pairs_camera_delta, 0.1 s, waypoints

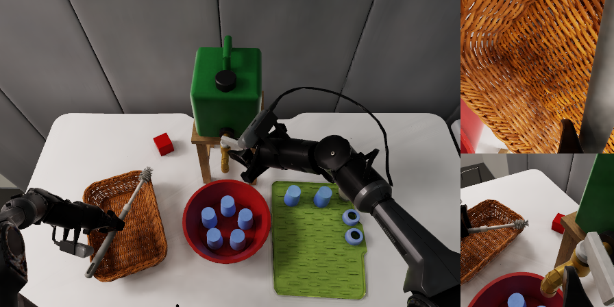R 17 -12 699, -72 -11 69, 54 -72 45, 32. L -298 185 858, 46 38 80, -85 -4 52, 33. Camera 896, -2 -54 -84

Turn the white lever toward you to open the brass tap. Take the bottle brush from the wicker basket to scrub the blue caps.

R: position x=-1 y=+3 z=-4 rotation rx=-1.3 ry=+5.1 rz=+3.1 grip=-1 | L: position x=+2 y=+5 z=+1 rotation rx=+0.0 ry=+0.0 rz=+0.7 grip=-29
